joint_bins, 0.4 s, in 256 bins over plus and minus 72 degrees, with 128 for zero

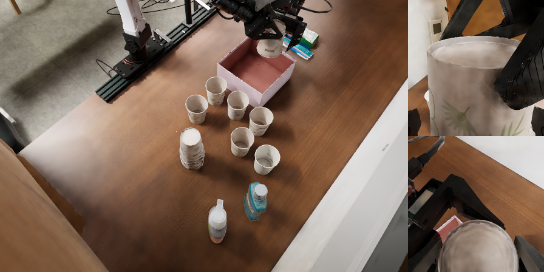R joints 15 87 80 -32 -23 -17, 405 -73 301, 58 56 -59, 69 -72 0, 54. L joints -23 111 62 47 53 1, 406 -70 249, 25 -97 -2, -97 -25 3, 88. Camera 665 -661 871, -30 35 -89, 76 65 0

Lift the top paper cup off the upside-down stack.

128 128 128 128 128 128 128 128 128 128 128 128 128 184
